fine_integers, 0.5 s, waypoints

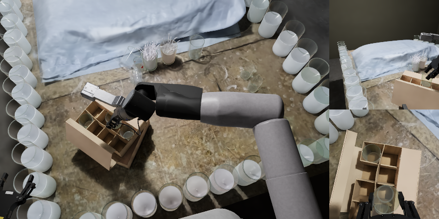R 509 128 205, 32 35 -88, 74 -67 0, 47. L 363 427 294, 90 -36 -26, -37 -93 0, 70. Camera 119 56 1093, 38 -11 -92, -29 -96 0
50942,12808,20474,-26193,-11696,-6572,4745,36282,42670,29351,22828,-4420,17517,7040

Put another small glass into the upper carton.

50782,12895,18362,-26198,-11741,-6508,3650,36282,42670,29351,22828,-4420,17517,7040
